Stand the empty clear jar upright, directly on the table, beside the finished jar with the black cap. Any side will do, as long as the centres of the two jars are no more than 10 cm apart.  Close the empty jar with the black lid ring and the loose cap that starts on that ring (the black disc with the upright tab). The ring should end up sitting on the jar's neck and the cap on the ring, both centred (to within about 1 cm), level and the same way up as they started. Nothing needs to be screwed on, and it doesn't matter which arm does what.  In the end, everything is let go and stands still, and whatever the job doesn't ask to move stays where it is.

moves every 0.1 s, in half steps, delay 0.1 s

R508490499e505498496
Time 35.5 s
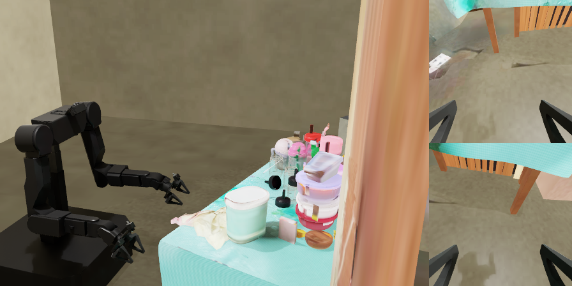C519 R425767654578552464468484407099e312745685 L467766783584550481470515406099e356745826

R532460500500500494500e524494484 L504496499
R564412503499498484500e548486466 L504496499
R596356511496496474500e577474444
R607312512493496471500e593460424
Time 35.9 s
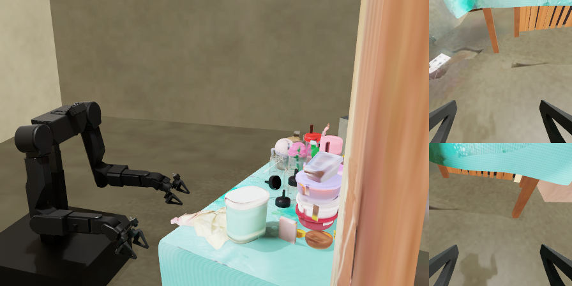C519 R434755655580547463464488407099e319742680 L467766783584550481470515406099e356745826

R605290527494492468500e604444417
R597276540496490468500e611426412
R577274551497488472500e609406408
R557278561497486476500e607388407
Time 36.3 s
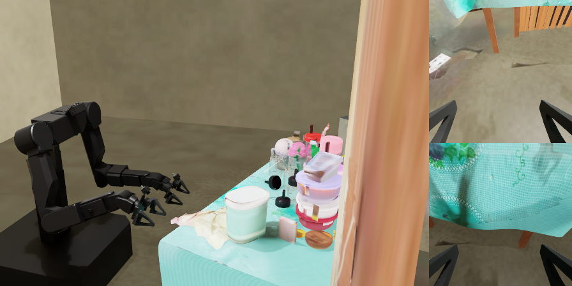C519 R452715661589531466465497406099e339729665 L467766783584550481470515406099e356745826

R536292566498484480500e597370410
R516316569498484486500e583358417
R495346558496488495500e566348424
R480374550496490501500e550344434
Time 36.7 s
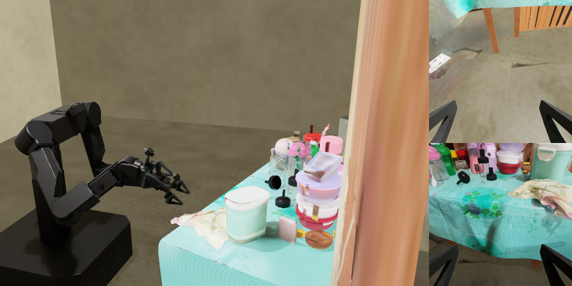C519 R456677674593526474472503404099e357699648 L467766783584550481470515406099e356745825

R469400535496494506500e530346442
R461426521497498509500e514354451
R454446506496502514500e500366460
R453462496497504516500e490380468
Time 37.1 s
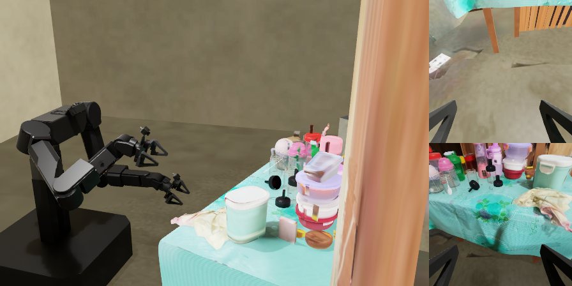C519 R449666677591534474472503404099e362675639 L467766783584550481470515406099e356745825

R454472487498506513500e481398474
R458482482497506511500e479418479
R465490484499506509500e481440485
R477494488498504507500e487464492
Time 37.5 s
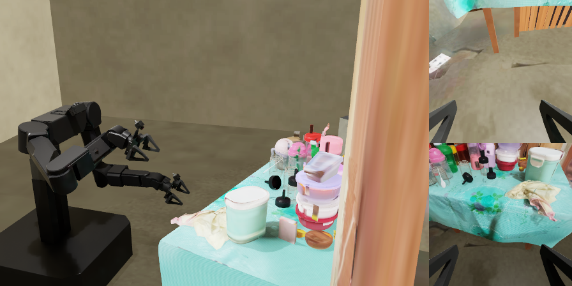C519 R441662674586541470466501406099e360658635 L467766783584550481470515406099e356745825

R491498499e492484496
R497498497
R497500497
R496498495
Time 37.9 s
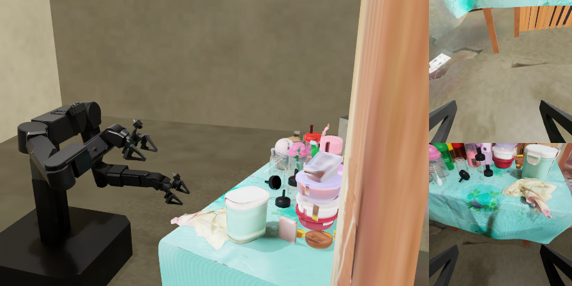C519 R440662674585542469466501406099e359656635 L467766783584550481470515406099e356745825

R497498497
R497498497
R499498496
hold
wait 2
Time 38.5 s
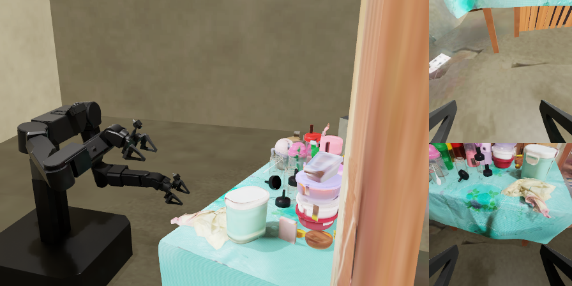C519 R440662674585542469466500406099e359655635 L467766783584550481470515406099e357745826

hold
B505500504
B510499507
B515499508
B519499510
B521498510
B521498510
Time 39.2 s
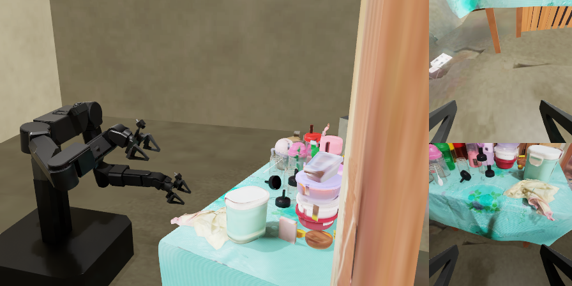C519 R445662675586542471468500405099e364655634 L470766784585550483472515405099e359745825

B521498510
B521498510
B521498510
B521497510
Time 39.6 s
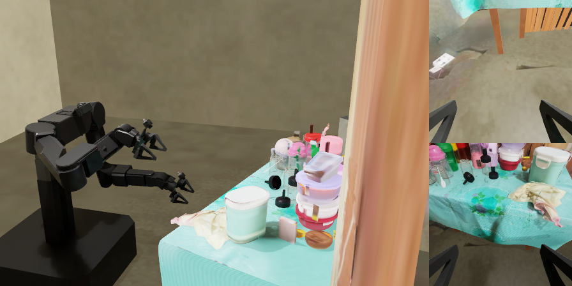C519 R452662676586542473470500405099e372655634 L474766786585550484474515405099e362745825

B521497510
B521497510
B521498510
B521498509
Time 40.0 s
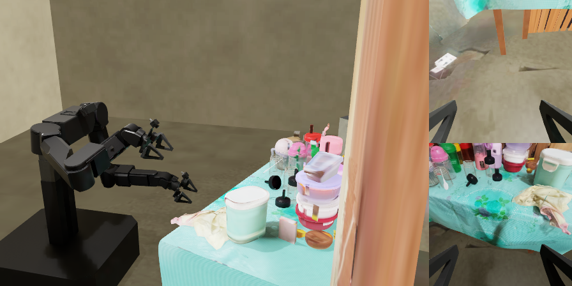C519 R459662678587542474472500404099e379655634 L479766788585550486476515404099e366745824

B521498509
B521498510
B520498510
B520498510
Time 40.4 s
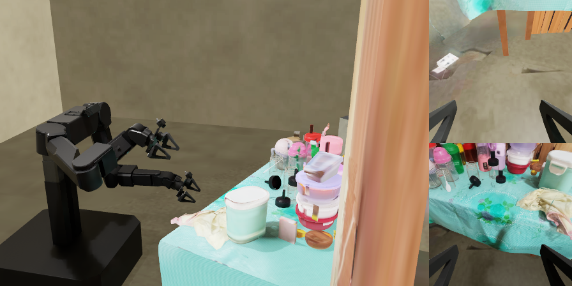C519 R465662679587542476474500404099e387655633 L483766790586550488478515404099e369745824

B520498510
B521497510
B521497510
B521498510
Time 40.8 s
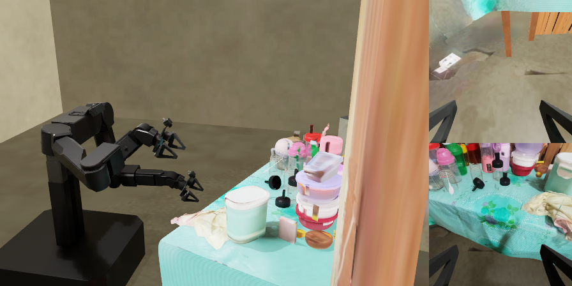C519 R472662681588542478476500403099e394655634 L487766792586550490480515403099e373745823

B521498510
B521498510
B521498510
B521498510
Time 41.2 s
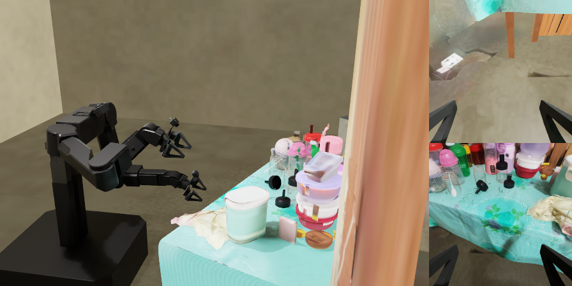C519 R478662682588542480478500403099e402655633 L491766794586550491482515403099e376745823

B521498509
B521498509
B521499510
B521499510
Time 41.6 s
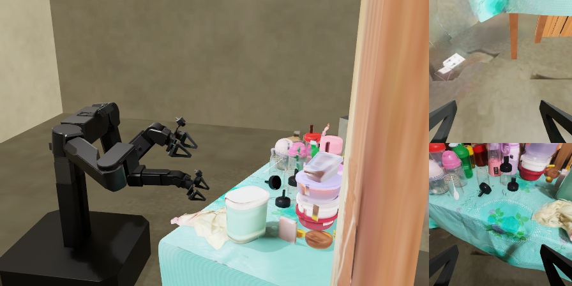C519 R484662684589542481480500402099e409655634 L495766795586550493484515403099e380745822

B521499510
B521499510
B521499510
B521499510
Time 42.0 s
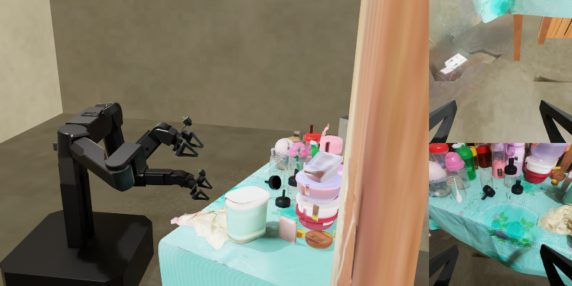C519 R492662686589542484482500402099e417655634 L500766798586550495486515402099e384745822

B521499510
B521499510
B521499510
B521500510
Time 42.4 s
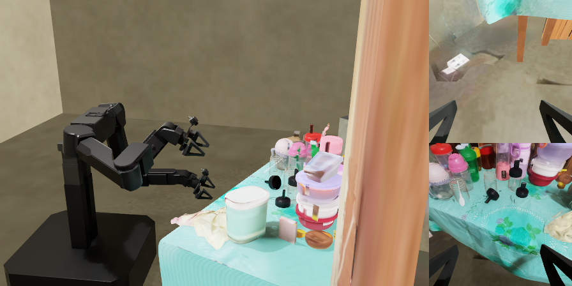C519 R497662688589542485484500401099e424655634 L504766800587550497488515402099e387745822

B521500510
B521500510
B521499510
B521499509
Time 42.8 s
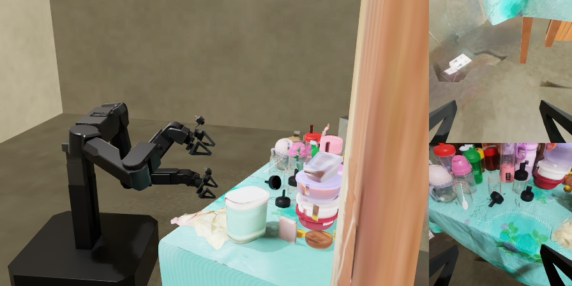C519 R504662690590542487486500401099e431655635 L508766802587550499490515402099e391745822

B521499509
B521499510
B521499510
B521499510
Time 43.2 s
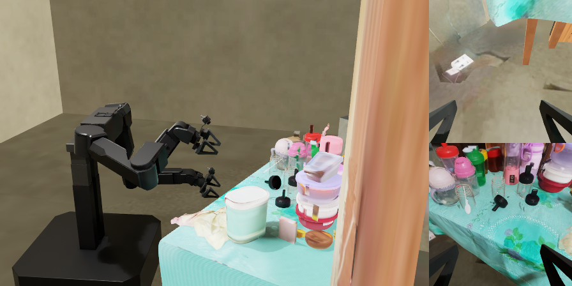C519 R510662692590542489488500401099e439655636 L512766805587550500492515401099e394745822

B521499510
B521499510
B521499510
B521499510
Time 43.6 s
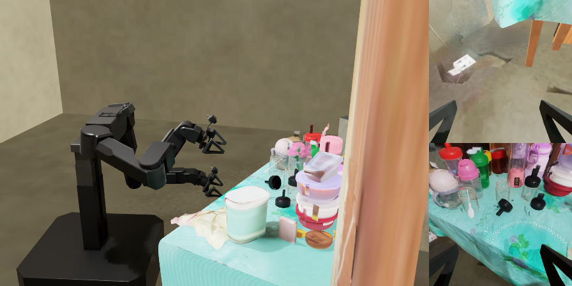C519 R516662695590542491490500401099e446655637 L515766807587550502494515401099e398745822

B521499510
B521500510
B521500509
B521500509
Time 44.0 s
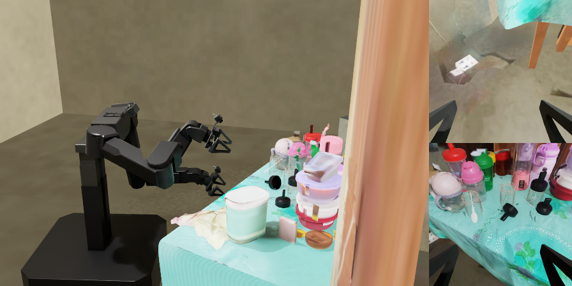C519 R522662698590542493492500400099e454655638 L519766810586550504496515401099e401745822

B521499510
B521499510
B521499510
B521499510
